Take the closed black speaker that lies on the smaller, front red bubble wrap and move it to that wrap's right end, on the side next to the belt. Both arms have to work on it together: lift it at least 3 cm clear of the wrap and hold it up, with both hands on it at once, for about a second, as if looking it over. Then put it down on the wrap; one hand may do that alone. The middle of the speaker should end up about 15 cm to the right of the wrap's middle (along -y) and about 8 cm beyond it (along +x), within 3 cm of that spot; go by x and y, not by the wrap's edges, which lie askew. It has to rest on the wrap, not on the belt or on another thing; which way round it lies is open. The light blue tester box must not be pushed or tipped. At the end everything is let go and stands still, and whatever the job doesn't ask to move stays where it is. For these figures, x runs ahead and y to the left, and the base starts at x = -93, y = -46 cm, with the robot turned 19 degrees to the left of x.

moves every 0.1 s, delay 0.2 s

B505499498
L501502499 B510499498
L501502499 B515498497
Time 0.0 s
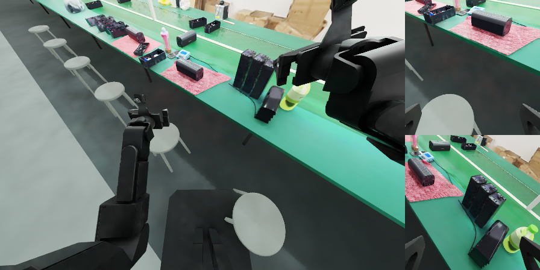C559 R560539331499533594595470511099e629547270 L447597337499536593600502500099e436608221

L501502499 B519498497
L501501499 B520498497
B520498497
B520498497
B520497497
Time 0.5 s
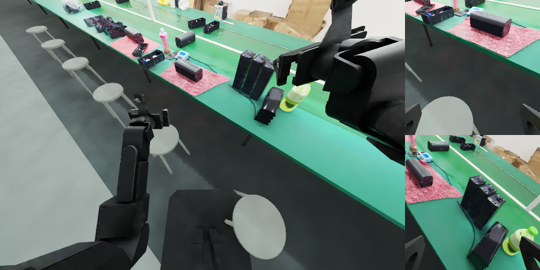C559 R560539331499533594595470511099e629547269 L447597337499536593600502500099e436608221

B520497497
B520497497
B520497497
B520497497
B520498497
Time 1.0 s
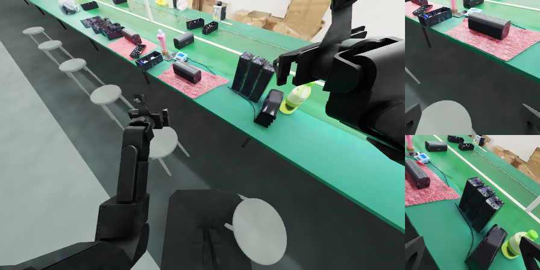C559 R560539331499533594595470511099e629547269 L447597337499536593600502500099e436608221

B520498497
B520498497
B520497497
B520497497
B520497497
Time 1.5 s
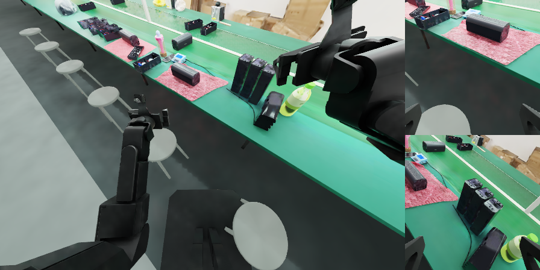C559 R560539331499533594595470511099e629547269 L447597337499536593600502500099e436608221

B520497497
B520498497
B520498497
B520498497
B520497497
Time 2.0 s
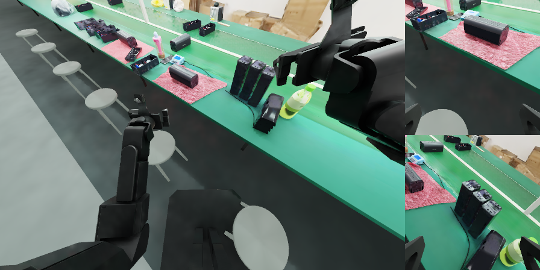C559 R560539331499533594595470511099e629547269 L447597337499536593600502500099e436608221

B521497497
B521497497
B521497497
B520498498
B520498497
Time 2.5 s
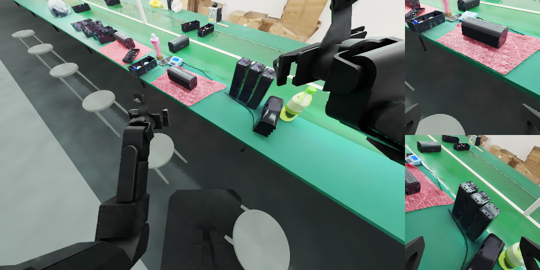C559 R560539331499533594595470511099e629547269 L447597337499536593600502500099e436608221

B520498497
B520497497
B520497497
B520497497
B520497497
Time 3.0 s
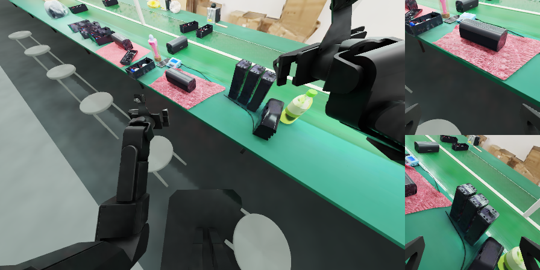C559 R560539331499533594595470511099e629547269 L447597337499536593600502500099e436608221

B520498497
B520498497
B520498497
B520498497
B520497497
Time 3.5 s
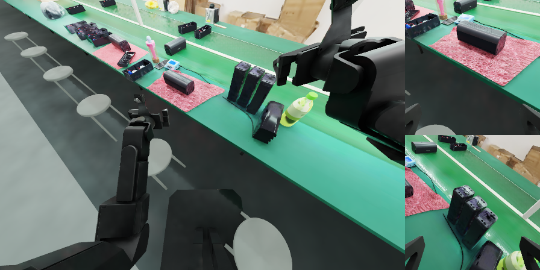C559 R560539331499533594595470511099e629547269 L447597337499536593600502500099e436608221

B520497497
B520497497
B520497497
B520498497
B520498497
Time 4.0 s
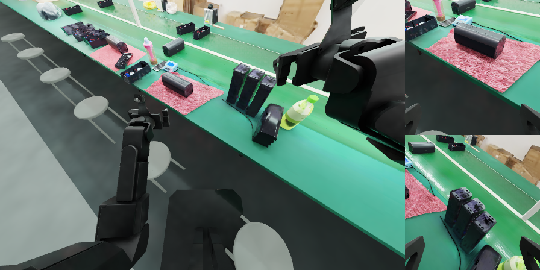C559 R560539331499533594595470511099e629547269 L447597337499536593600502500099e436608221

B520498497
B520497497
B520497497
B521497498
B521498497
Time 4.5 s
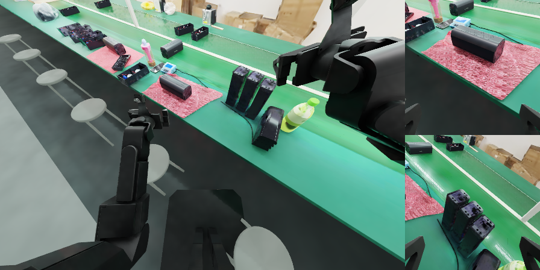C559 R560539331499533594595470511099e629547270 L447597337499536593600502500099e436608221

B521498497
B520498497
B520497497
B520497497
B520497497
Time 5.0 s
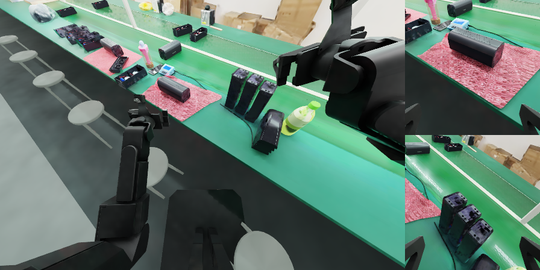C559 R560539331499533594595470511099e629547269 L447597337499536593600502500099e436608221

B520497497
B520498497
B520498497
B520498497
B520498497
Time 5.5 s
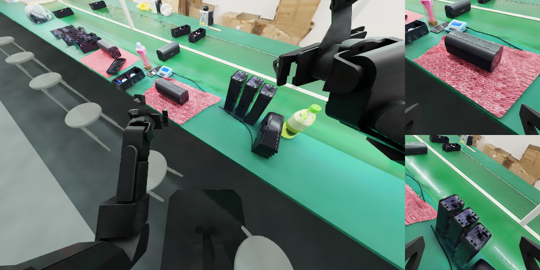C559 R560539331499533594595470511099e629547269 L447597337499536593600502500099e436608221

B520497497
B520497497
B520497497
B520497497
B520498497
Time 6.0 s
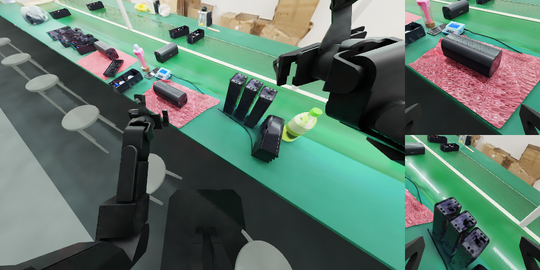C559 R560539331499533594595470511099e629547269 L447597337499536593600502500099e436608221

B520498497
B520498497
B521498497
B521497497
B521497497
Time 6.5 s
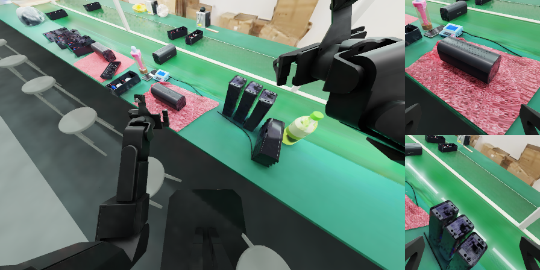C559 R560539331499533594595470511099e629547269 L447597337499536593600502500099e436608221

B520497497
B520498497
B520498497
B520498497
B520498497
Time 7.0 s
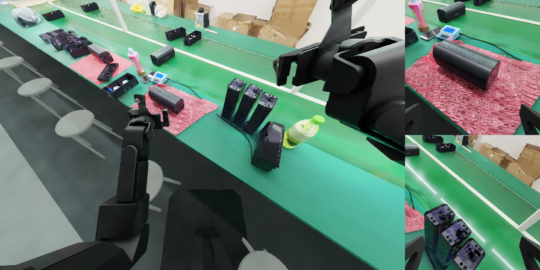C559 R560539331499533594595470511099e629547269 L447597337499536593600502500099e436608221

B520497497
B520497497
B520497497
B520497497
B520498497
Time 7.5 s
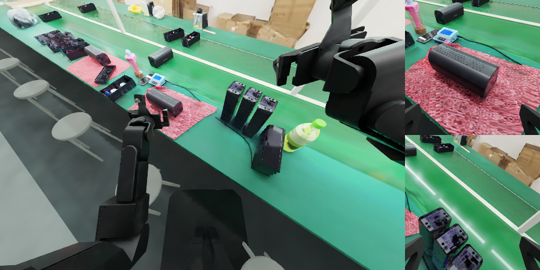C559 R560539331499533594595470511099e629547269 L447597337499536593600502500099e436608221

B520498497
B520498497
B520498497
B520497497
B520497497
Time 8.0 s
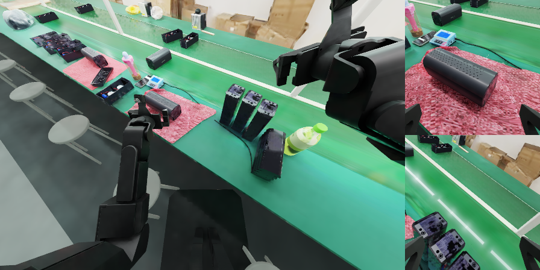C559 R560539331499533594595470511099e629547269 L447597337499536593600502500099e436608221

B520497497
B521498497
B521498497
B521498497
B520498497
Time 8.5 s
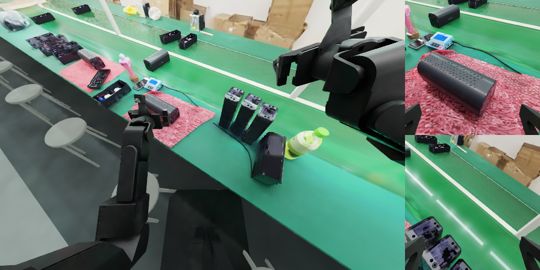C559 R560539331499533594595470511099e629547269 L447597337499536593600502500099e436608221

B520497497
B520497497
B520497497
B520498497
B520498497
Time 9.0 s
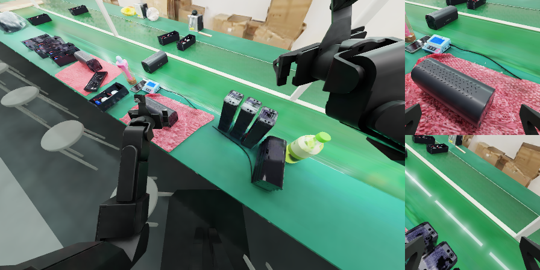C559 R560539331499533594595470511099e629547269 L447597337499536593600502500099e436608221

B520498497
B520498497
B520497497
B520497497
B521497497
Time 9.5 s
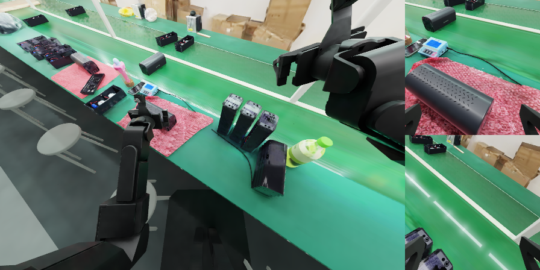C559 R560539331499533594595470511099e629547269 L447597337499536593600502500099e436608221

B521498497
B521498497
B520498497
B520498497
B520497497
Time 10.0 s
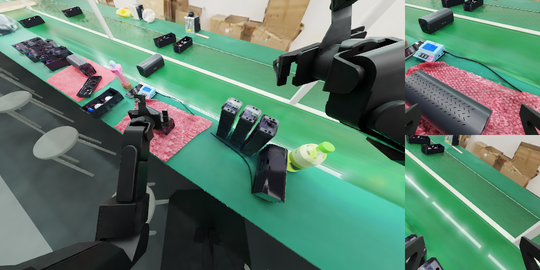C559 R560539331499533594595470511099e629547269 L447597337499536593600502500099e436608221

B520497497
B520497497
B520498497
B520498497
B515498498
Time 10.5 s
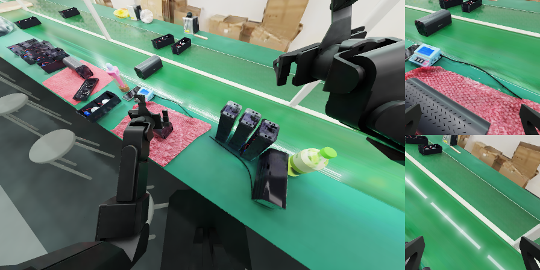C559 R560539331499533594595470511099e629547269 L447597337499536593600502500099e436608221

B510499499
B506499500
hold
hold
hold
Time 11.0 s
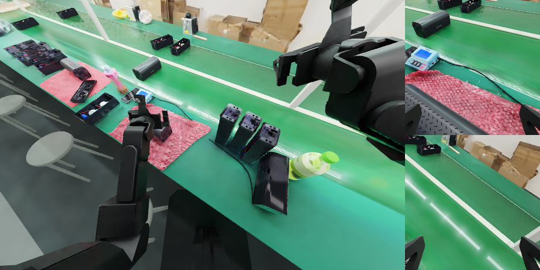C559 R560539331499533594595470511099e629547269 L447597337499536593600502500099e435608221

hold
L498501501498504500500
L496501501496507500500
L486501503495511503500
L482500507494515503500
L476500509493514505500
L477500509493514505500
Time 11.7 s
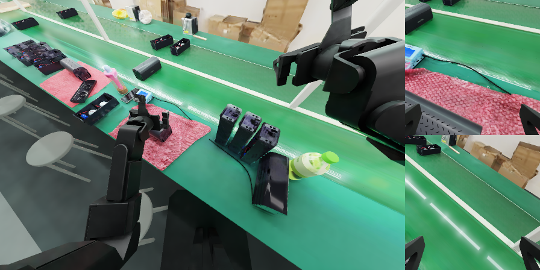C559 R560539331499533594595470511099e629547269 L449599336515543589599500483099e427606222

L480501508493515505500
L478502509493514506500
L480503509492515506500
L482504508492516506500
L482505508493515506500
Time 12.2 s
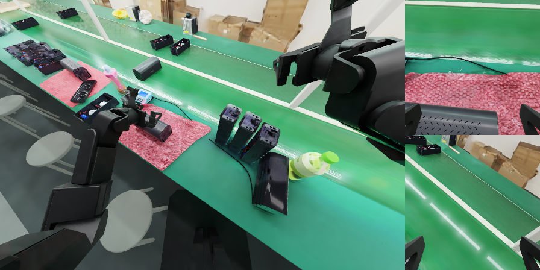C559 R560539331499533594595470511099e629547269 L442599339537555575589502454099e406595230

L481506507492514506500
L483507507492515507500
L482506508493515508500
L481505508493515507500
L481505508494515507500
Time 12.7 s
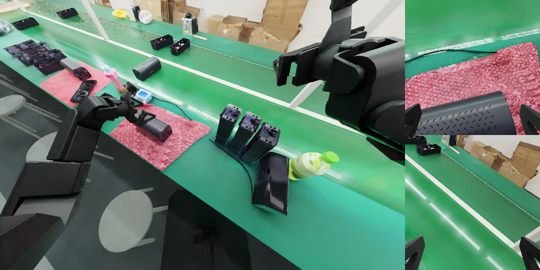C559 R560539331499533594595470511099e629547269 L436601340553568551567503426099e392581244

L480506508494514508500
L481506507494514508500
L481506508495514508500
L481505508495514508500
L480505508495514509500
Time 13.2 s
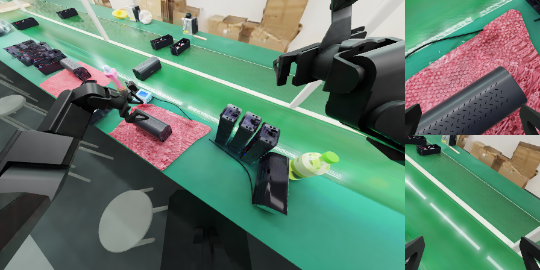C559 R560539331499533594595470511099e629547269 L432603342556578529542504410099e388569257

L481506508496514509500
L485506508496513508500
L494506508497514506500e499454532
L494504507498516507500
L483497503499518511500
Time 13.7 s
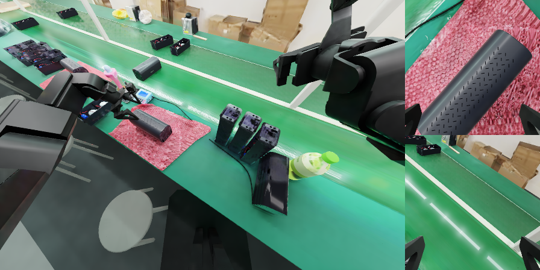C559 R560539331499533594595470511099e629547269 L424607344549587509515502401099e390557272

L484496504501516510500
L491501502500518510500
L486505501500519512500e511460522
L486504501501518511500
L485505501501516512500
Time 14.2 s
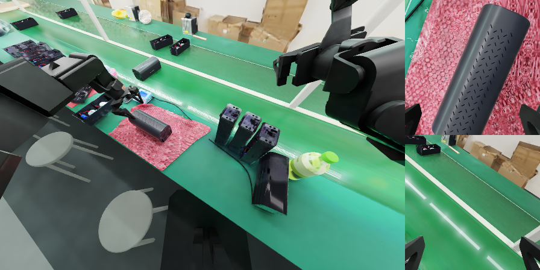C559 R560539331499533594595470511099e629547269 L420609347537593496483502401099e392536285

L493505500501513507500
L497504502501512506500
L500502503501512505500
L501501505502512505500
L501502504503512505500
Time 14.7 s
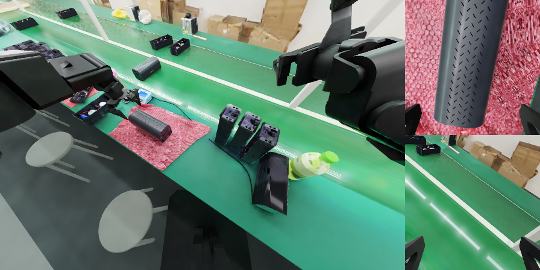C559 R560539331499533594595470511099e629547269 L412612347522597491461500408099e395528290

L502501503502509504500
L504499501500505502500e505494505
L504497503
L505496504
L505497504
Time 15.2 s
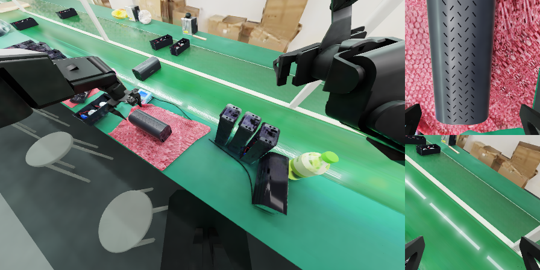C559 R560539331499533594595470511099e629547269 L410614347515598491450499414099e397526291

L504498503
L503498503
L502498502
hold
hold
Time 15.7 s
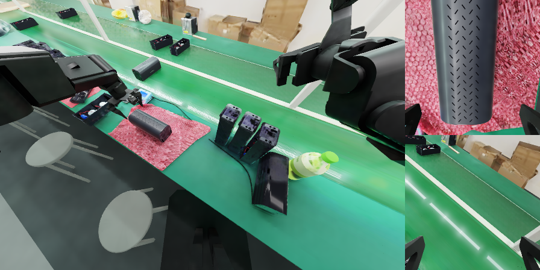C559 R560539331499533594595470511099e629547269 L412613348515599491449500414099e398525292

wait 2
L501501500
L502503501
L505506501
L506509501
L506514498
L506519495
L506523491
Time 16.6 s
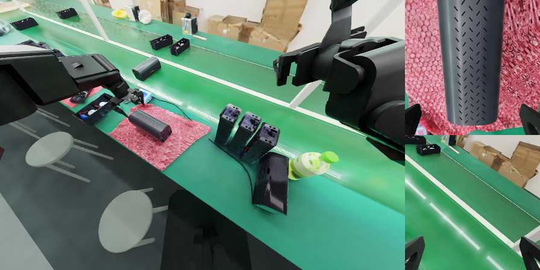C559 R560539331499533594595470511099e629547269 L414614350514599492447501415099e399526293

L507522491
L508520492
L508519493
L508520493
L507520492
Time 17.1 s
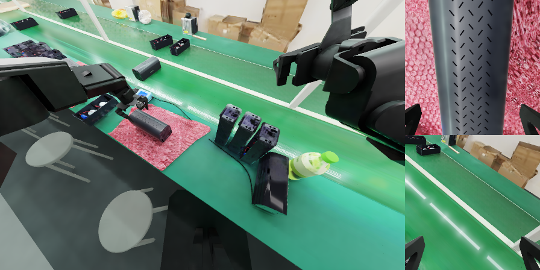C559 R560539331499533594595470511099e629547269 L416621348513599492447500415099e400531294

L507521492
L507521492
L507521492
L508520492
L507520492
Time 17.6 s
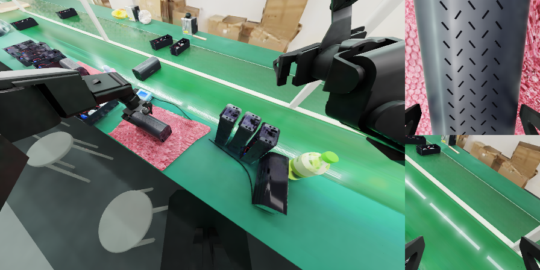C559 R560539331499533594595470511099e629547269 L420629347513599492447500415099e402536294

L508520494
L505515495499499498460
L504509495499499498460
L505506498500500498460
L504506497500500499460
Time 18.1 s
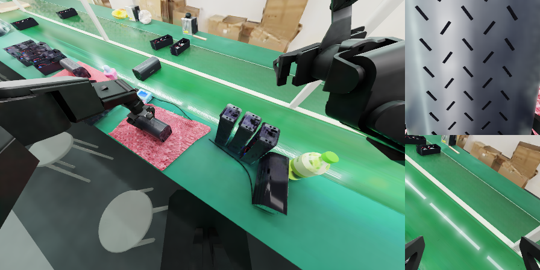C559 R560539331499533594595470511099e629547269 L421635345513599491448500415092e404540294

L504506497500500499460
L504501497
L504497497
L503491497
L503486497
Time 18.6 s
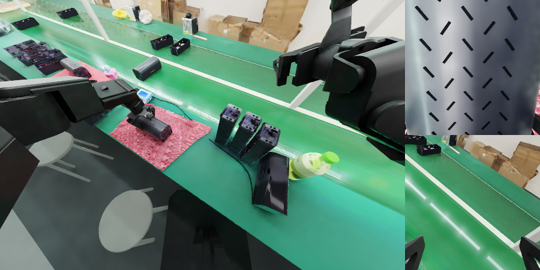C559 R560539331499533594595470511099e629547269 L422635345513599492448500415092e404540294

L512481491496500491490
L514474488493498485490
L516474485493498485490
L515480484495498488490
L511487487497499492490
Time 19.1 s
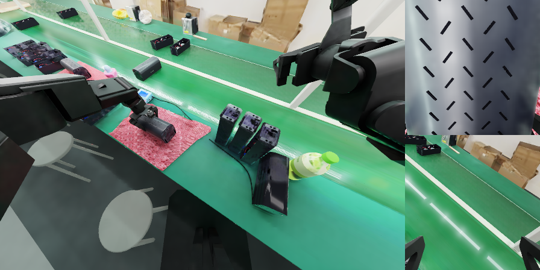C559 R560539331499533594595470511099e629547269 L430630340526595482447499415092e402538294

L511489490497499492490
L511491489496499491490
L509492490497499492490
L505494491497498493490
L504495492497498494490
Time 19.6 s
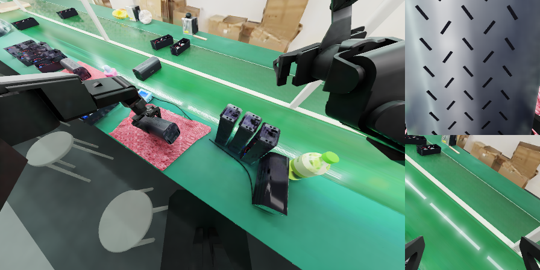C559 R560539331499533594595470511099e629547269 L438626334538589475446499416092e400537292

L502496493498498495490
L502496493498498495490
L502496493498498495490
L502496494498498495490
L503496494498498494490
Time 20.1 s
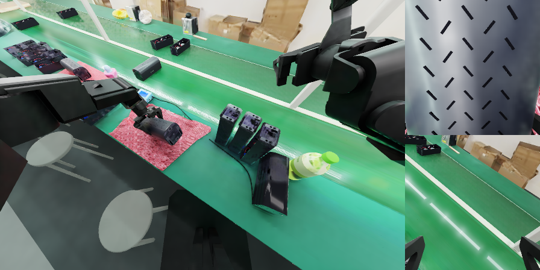C559 R560539331499533594595470511099e629547269 L441625330544585471446499416092e400537292

L501496496499498496490
L498497497499498497490
L497496498500498498490
L496497499
L497496499500498498490
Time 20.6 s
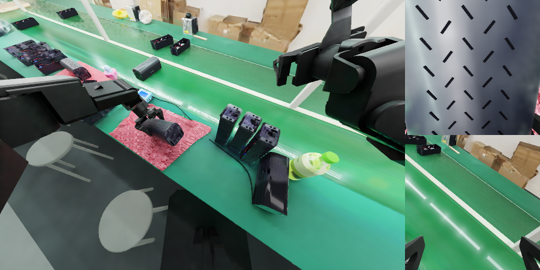C559 R560539331499533594595470511099e629547269 L443625329546583469446499416092e400538292

L498496499499498497490
L497497499
L497499500
hold
hold
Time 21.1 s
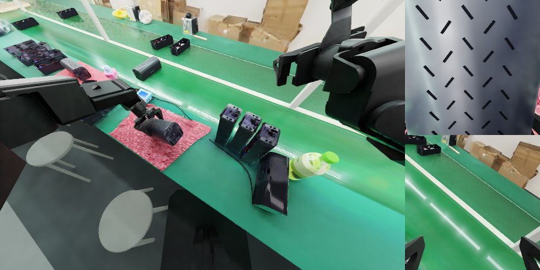C559 R560539331499533594595470511099e629547270 L442624329548582469447500415092e399538291

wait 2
R497500501500499500500e499500502
R489504503499496501500e496500506
R476510506497493502500e491501512
R463516509495489502500e485502520
R452518512494486503500e480500526
R446522511493485503500e477499529
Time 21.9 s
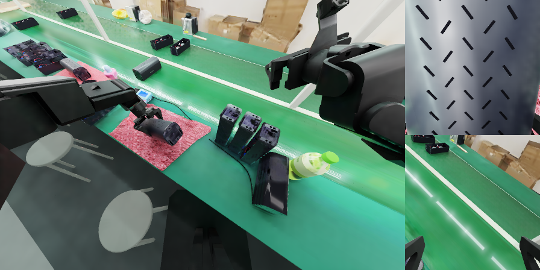C559 R554543332491537593594473520099e626548272 L442624329548582469447500415092e398538291

R437525507493482503500e471497533
R431528503492481503500e467495535
R428531498491481502500e463492537
R425531492491481502500e458489538
R427533486491482501500e455486537
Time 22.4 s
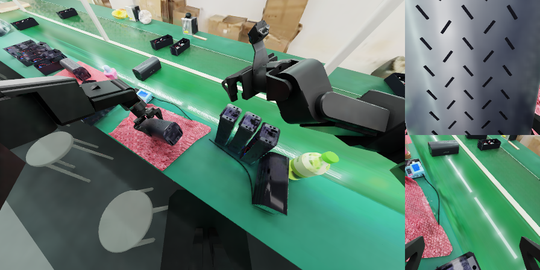C559 R518559333456548576582487556099e611547289 L442624329549582469447500415092e398538291

R432534483491483500500e453482534
R439536480491484499500e452479531
R447536481493487497500e451476528
R456537481494490496500e449475524
R464536483495492495500e449474520
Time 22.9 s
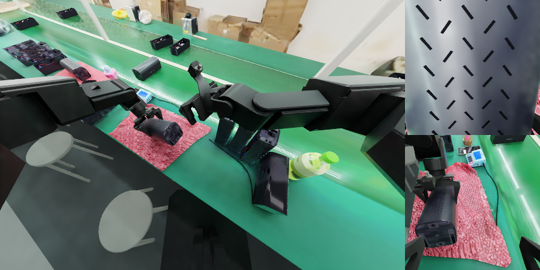C559 R484577321435558548561502579099e588540305 L442624329549582469447500415092e398538291

R474534487497494493500e452474516
R481531493499496493500e454474512
R486528497500498494500e458475508
R492524501501499494500e462477505
R496519505502500494500e468480503
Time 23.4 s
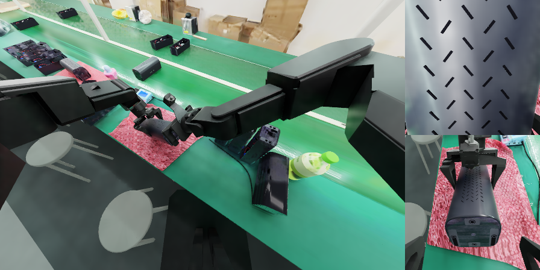C559 R470595311434567536553506585099e566529312 L442624329549582469447500415092e398538291

R499514508503501495500e474483501
R500509508503501496500e481486500
R501504507502501497500e488490500
R500500507e495494500
R500498507
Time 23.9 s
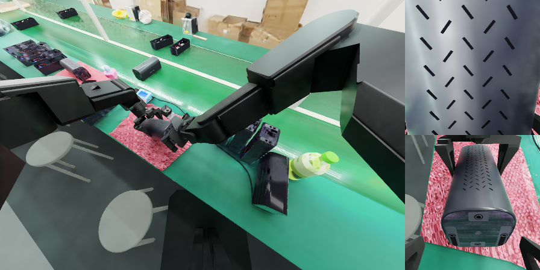C559 R469603311439570536553502585099e554523314 L442624329549582469447500415092e398538291

R500498506
R499497505
R499497505
R499497504
R500499502
hold
